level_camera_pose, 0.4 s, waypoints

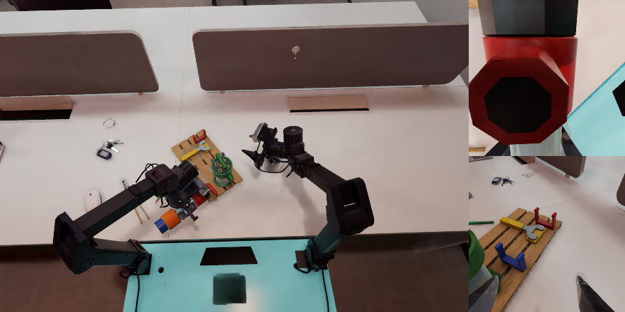R 46 826 502, -84 34 41, 44 -1 90, 66. L -179 873 266, 8 99 -7, 66 -10 -74, 34. Camera 968, -1 88 48, 100 1 0
R511707375416534541544499590066 L455718316508599493566490426034

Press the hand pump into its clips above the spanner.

R511707376416534541544499590066 L443715350514599494592485464000
